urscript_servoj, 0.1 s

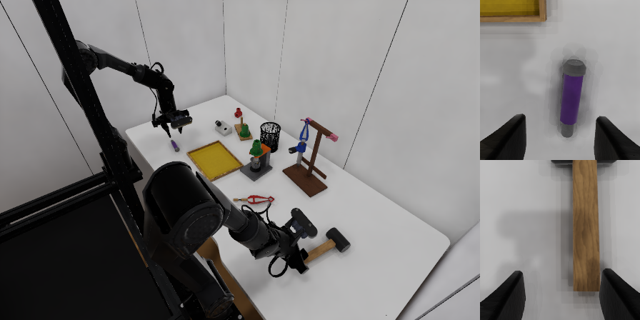R joints -4 79 -12 10 -13 -5, 257 -327 62, 63 -6 -77, -15 -99 -4, 47. L joints 1 79 -39 5 48 93, 224 320 91, 6 7 -100, -99 10 -5, 40. Camera -83 -512 696, 46 59 -67, 79 -61 0
servoj([-0.0703, 1.3758, -0.2072, 0.1749, -0.2186, -0.0906]) # right
rq_move(136) # right
servoj([0.0139, 1.3855, -0.6817, 0.0902, 0.8416, 1.6167]) # left
rq_move(153) # left

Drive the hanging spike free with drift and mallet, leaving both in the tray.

servoj([-0.0978, 1.3653, -0.1783, 0.1796, -0.2503, -0.1165]) # right
rq_move(134) # right
servoj([0.0160, 1.4144, -0.6565, 0.1383, 0.8035, 1.6267]) # left
rq_move(152) # left
